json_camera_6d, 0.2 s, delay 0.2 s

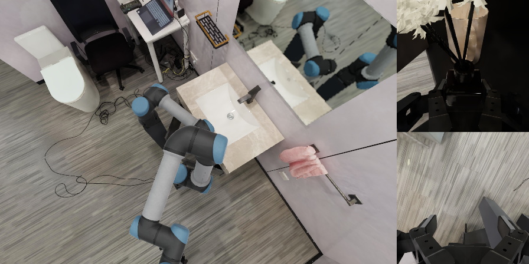R -116 587 911, 0 30 95, -81 -56 18, 85. L -32 -43 1877, -12 -61 78, 99 -15 4, 44. Camera 1848, 0 -30 -96
{"right": {"position": [-0.116, 0.587, 0.911], "rotation": [-0.583, 0.775, -0.243, -0.812, -0.555, 0.177], "gripper": 0.085}, "left": {"position": [-0.032, -0.043, 1.877], "rotation": [-0.088, -0.775, -0.626, 0.989, -0.145, 0.042], "gripper": 0.044}}

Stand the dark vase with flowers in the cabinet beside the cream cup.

{"right": {"position": [-0.116, 0.587, 0.911], "rotation": [-0.584, 0.775, -0.242, -0.812, -0.557, 0.176], "gripper": 0.085}, "left": {"position": [0.018, -0.051, 1.923], "rotation": [-0.082, -0.774, -0.628, 0.990, -0.135, 0.036], "gripper": 0.024}}
